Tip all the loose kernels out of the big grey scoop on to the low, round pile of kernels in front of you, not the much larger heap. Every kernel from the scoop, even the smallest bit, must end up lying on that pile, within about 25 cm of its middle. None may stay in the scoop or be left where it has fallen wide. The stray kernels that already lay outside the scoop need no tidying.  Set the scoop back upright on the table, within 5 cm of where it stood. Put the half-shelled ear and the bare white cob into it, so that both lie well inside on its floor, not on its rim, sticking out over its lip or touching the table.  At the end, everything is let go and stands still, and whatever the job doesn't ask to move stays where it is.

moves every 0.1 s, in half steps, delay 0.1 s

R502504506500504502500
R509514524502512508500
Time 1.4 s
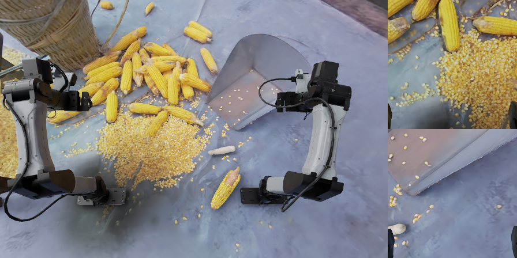C562 R592664361500587549600500500098 L398662363505587548600496498098

R522530547507526518500
R533548568509540528500
R542566576510554540500
R548578578510562548500
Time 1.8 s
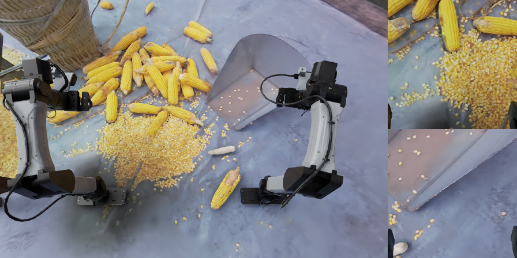C562 R596669370501584554599507487098 L398662363505587548600496498098

R552586574513568553500
R553592566513570557500
R551592554513568559500
R548586542513562557500
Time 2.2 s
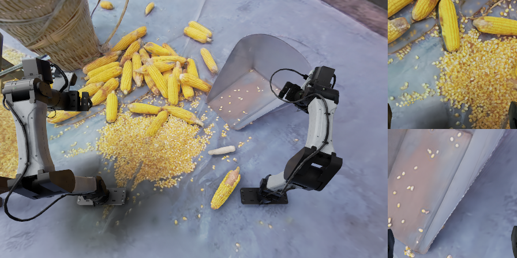C562 R606686384502579561581534452098 L398662363505587548600496498098

R539574530512554551500
R529558521510544544500
R515536513508530534500
R506516508505518522500
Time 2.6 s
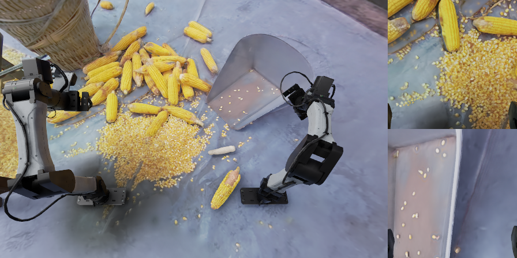C562 R611697388502577564560550438098 L398662363505587548600496498098

R500502506503508512500
R500498504502504506500
R500498504
R502498504
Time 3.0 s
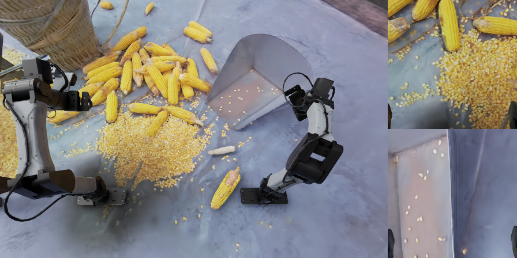C562 R612698389501577564553554434098 L398662363505587548600496498098

R502498504
R502498504
R502498504
R502498504
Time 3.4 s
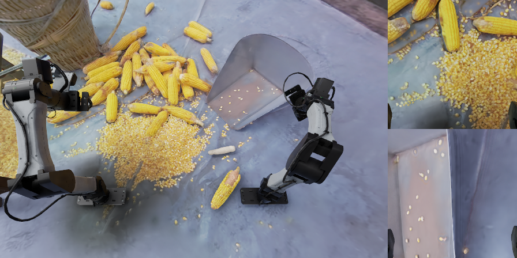C562 R611698389501576565552555434098 L398662363505587548600496498098

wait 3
R500496502
R500496502
R502504508502500500488
R505514516502500500488
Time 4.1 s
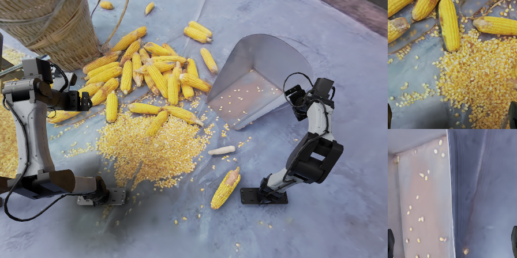C562 R612698389501576565552555435095 L398662363505587548600496498098

R507530526500500500474
R506544532498500502479
R504554540496500502471
R502560544496500502481
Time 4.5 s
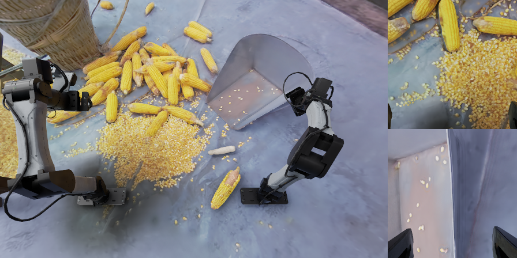C562 R614703394501575566552556436061 L398662363505587548600496498098

R500556544496500500484
R494548544498498500492
R490532539500498498492
R492520536
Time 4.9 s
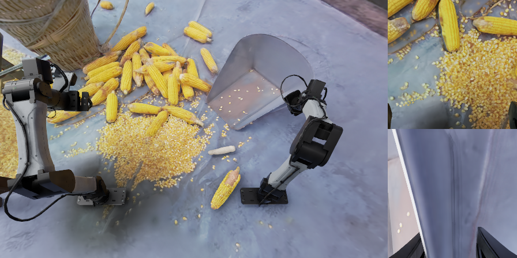C562 R615714400500576565550556434039 L398662363505587548600496498098

R493504526502500496462
R495494518502500496464
R496494510500500496488
R496494508
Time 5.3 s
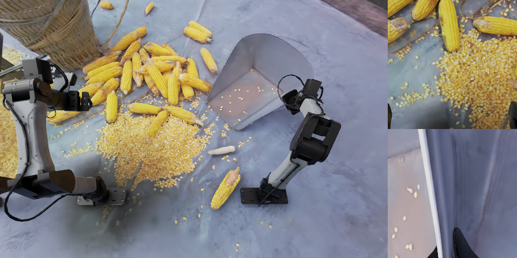C562 R615716403501576565553555435003 L398662363505587548600496498098

R496496508
R496494508
R506486502498502502497
R514478495498502504497
R519458483496502508497
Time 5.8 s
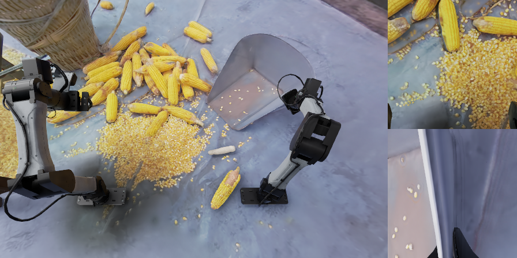C562 R615716403501577564554553435003 L398662363505587548600496498098

R519438475497502514497
R509414476501502514498
R497400480506500510498
R487398489512500505498
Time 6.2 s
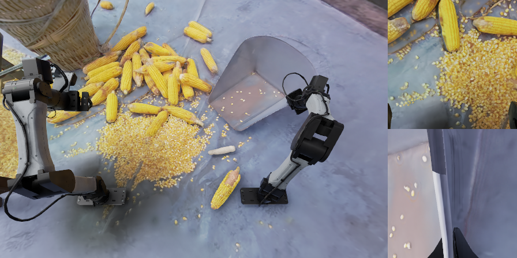C562 R617712399498583556550549429003 L398662363505587548600496498098

R484396491516498503498
R488404499518496501498
R490410506522496501498
R490416510524496501498
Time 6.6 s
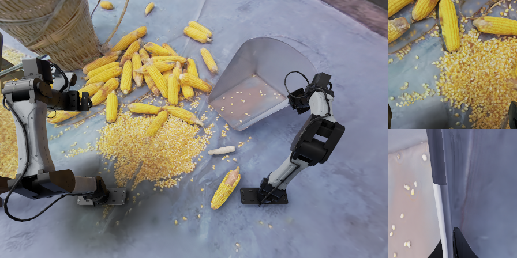C562 R616709395497585552548547426003 L398662363505587548600496498098

R491416512524496501498
R491418512524496499498
R491416512524496499498
R493420512524496501498
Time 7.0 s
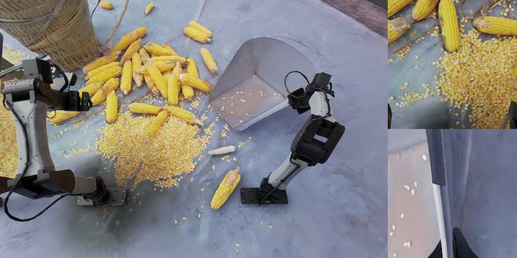C562 R616708395497586551547546425003 L398662363505587548600496498098

R493424514524496501498
R493434518522494501497
R491446518518494503497
R487456521516494505497
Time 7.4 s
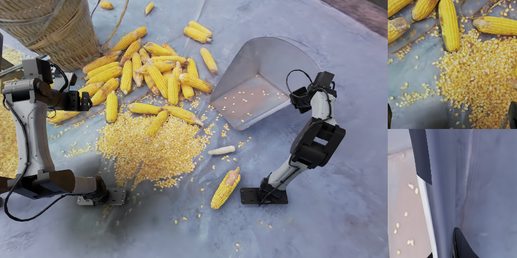C562 R617704394499584554548548426003 L398662363505587548600496498098

R485468515514494505497
R485482511508494506497
R488496507504496506497
R494504504
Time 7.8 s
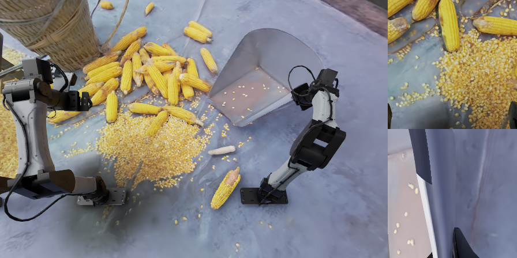C562 R616699396497580559549553431003 L398662363505587548600495498098

R498506502
R500508500
R502508500
R502508500
R502508500
R502508500
R502508500
R502508500
R502508498
R502508498
R502506498
R500508500
R500506500
R500506498
R500506498
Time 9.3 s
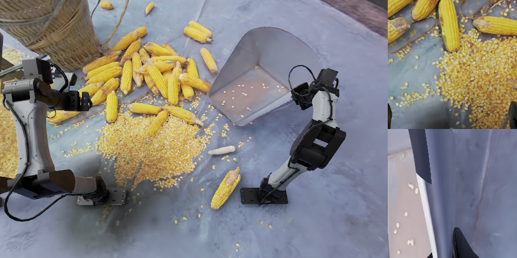C562 R616698397496580560548554431003 L398662363505587548600495498098

R500506500
R500506500
R488500495
R477492487500500500497
R461480476502500498497
R442466465504498498497
R424452456506496496497
R414440456510496496497
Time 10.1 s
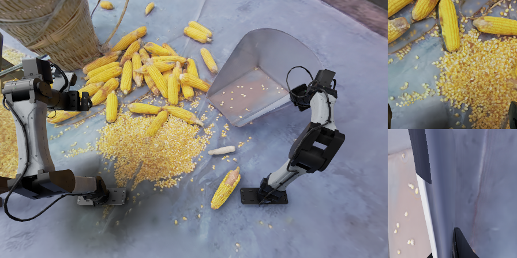C562 R612697394498581559548553430004 L398662363505587548600495498098

R418442458510496496497
R424448458508498496497
R432456453506502496497
R435462449504506494497
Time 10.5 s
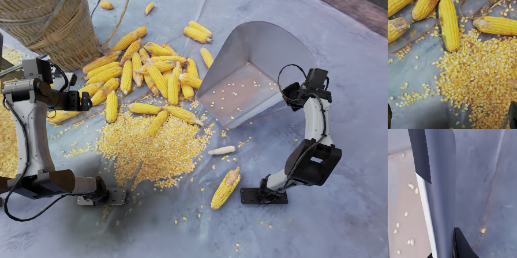C562 R599687389496577564552556436004 L398662363505587548600495498098

R458478460502508494497
R460476464502508494497
R458474464504510492497
R448468456504510490497
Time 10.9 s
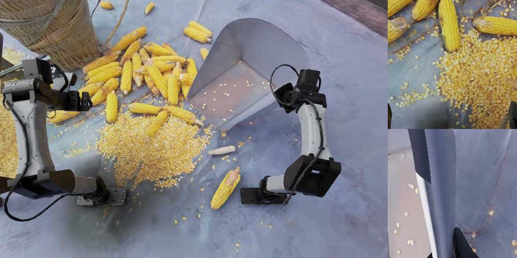C562 R588682384495576565553557438004 L398662363505587548600495498098

R464472464504510490497
R462472470508510492497
R459472474508512490497
R452470468507516488497
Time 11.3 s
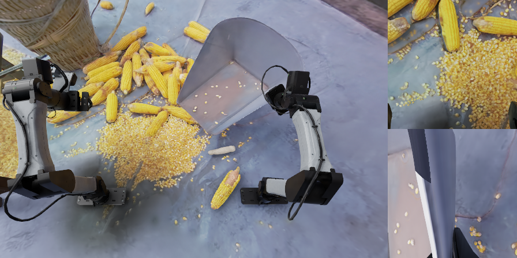C562 R577678379494575566555558440004 L398662363505587548600495498098

R473476475505516488497
R473474481509518486497
R471468487513520483497
R463460486517524483497
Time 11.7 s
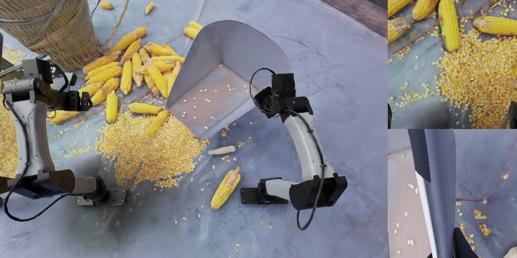C562 R565677374492576564558556441004 L398662363505587548600495498098

R486458491517524485497
R486454499521524485497
R482446507525528483497
R471442511527530483497
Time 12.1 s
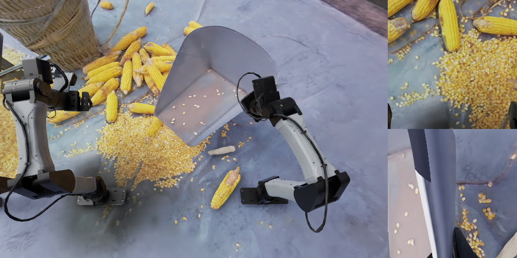C562 R551677370491577563561554442004 L398662363505587548600495498098

R491444518527530483497
R487452527527530483497
R483456531527532481497
R474456533529534477497
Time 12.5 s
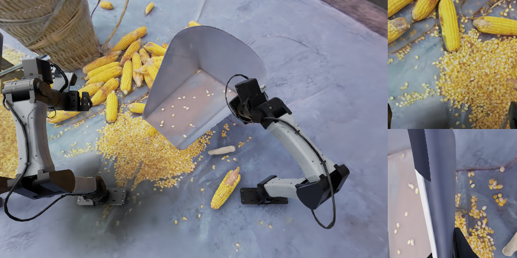C562 R541676367489577563562555444004 L398662363505587548600495498098

R494454534531534478497
R492452536533532478497
R488448539537534478497
R474444543541536478497
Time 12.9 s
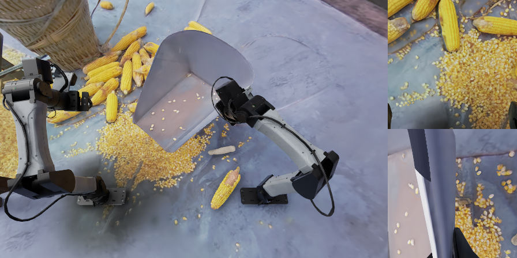C562 R529678366490578561564552443004 L398662363505587548600495498098

R498444544541534480497
R500452548541534478497
R501456554541536476497
R493458560543536476497
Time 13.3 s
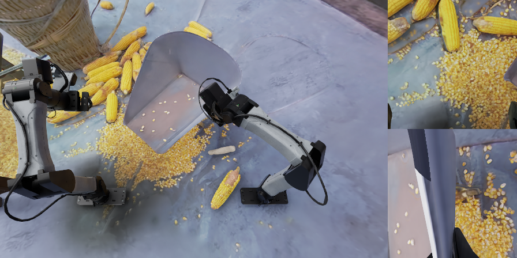C562 R518679366490578561564552444004 L398662363505587548600495498098

R513454555543534478497
R523454553543532476497
R525450557545532476497
R523448561547534478497
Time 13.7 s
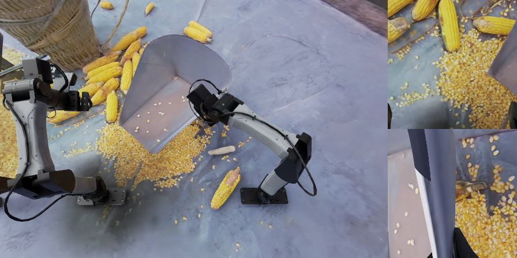C562 R510683368492580560565550442004 L398662363505587548600495498098

R525448559547532478497
R531446557547532478497
R535442556547532476497
R535442556547530476497
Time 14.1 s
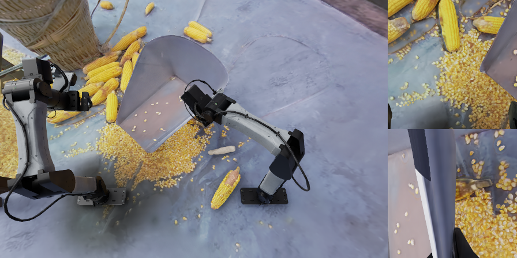C562 R507685369493579560564550442004 L398662363505587548600495498098

R535444554547530476497
R535448552547530476497
R535448552545528476497
R539446552545528476497
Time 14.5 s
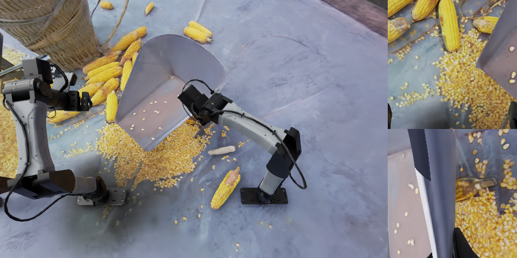C562 R505686370494579561563551441004 L398662363505587548600495498098

R544444550545528474497
R546446548545528474497
R546446548545528474497
R546446548543528474497
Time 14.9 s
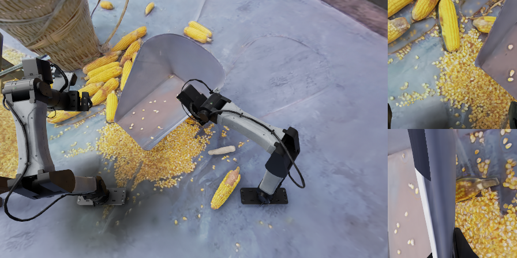C562 R504686371494578562563551442004 L398662363505587548600495498098

R548444546543528476497
R554444543541528476497
R558446541541528476497
R558450541539528478497
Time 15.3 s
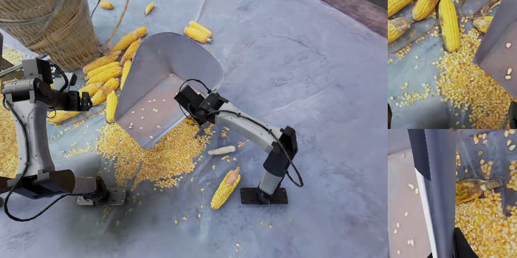C562 R503685371495577564564552443004 L398662363505587548600495498098

R556454537535526478497
R552460534531524480497
R547464530529520481497
R543468526525518483497
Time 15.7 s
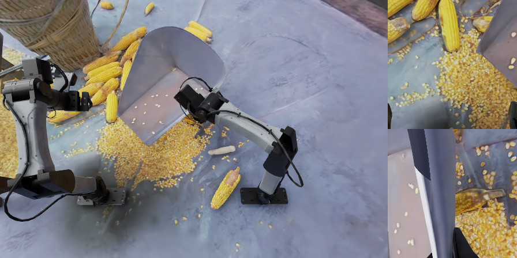C562 R505683374499573568563553444004 L398662363505587548600495498098

R539470522523516485497
R537474518519516485497
R533478516517514487497
R527480515515512489497
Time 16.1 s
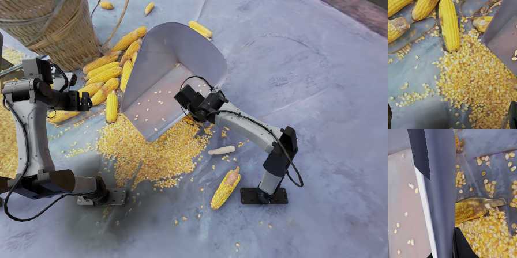C562 R507682375504569572563554444004 L398662363505587548600495498098

R523482511512510491497
R518486507510508494497
R514490505506504496497
R510492504
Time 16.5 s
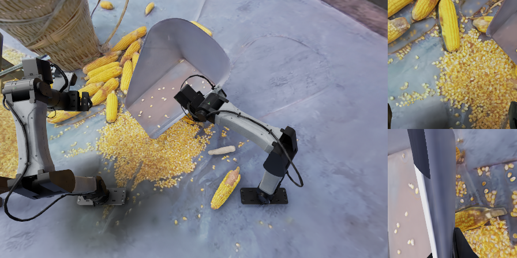C562 R509681377508566574563554445004 L398662363505587548600495498098

R506496502
R504496500
R504498500
R504496500
R504498500
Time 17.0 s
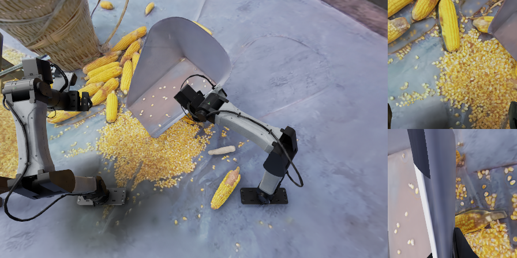C562 R509680377509565575563554445004 L398662363505587548600495498098

hold
hold
hold
hold
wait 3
